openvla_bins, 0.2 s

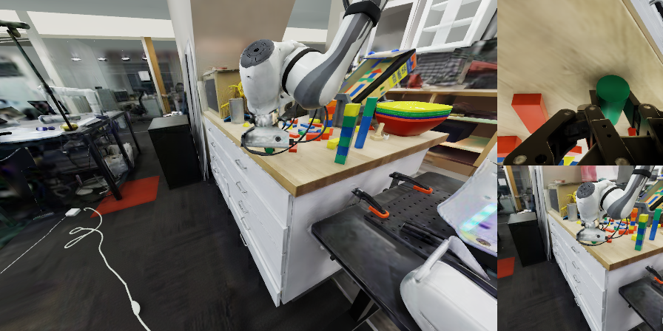R 83 -69 605, 20 45 87, -96 -7 26, 29. Camera 250, -6 -88 -47

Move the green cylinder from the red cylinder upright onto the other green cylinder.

128 120 124 128 128 128 1
